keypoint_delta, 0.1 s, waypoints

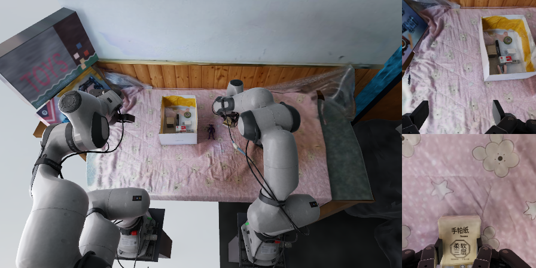R 191 1144 844, 0 100 0, 88 0 -48, 45. L -345 759 563, 5 88 47, 100 -4 -5, 89. Camera 1157, 1 84 55, 100 -1 0

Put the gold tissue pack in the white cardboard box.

R500495500535500480465500519 L500500500504500500496500500
